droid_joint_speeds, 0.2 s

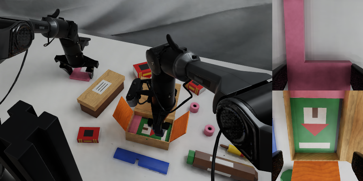R joints 43 122 -92 -4 68 -48, 307 -26 86, 3 -7 -100, 100 5 2, 91. L joints 11 133 -94 1 47 -2, 475 340 15, 17 2 -99, 11 -99 0, 79. Camera -100 -86 616, 66 23 -72, 32 -95 0

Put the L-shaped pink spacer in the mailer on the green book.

[-0.04, -0.26, 0.04, 0.05, -0.01, 0.05, 0.09, -0.02, -0.14, -0.05, -0.01, 0.16, 0.02, 0.31]
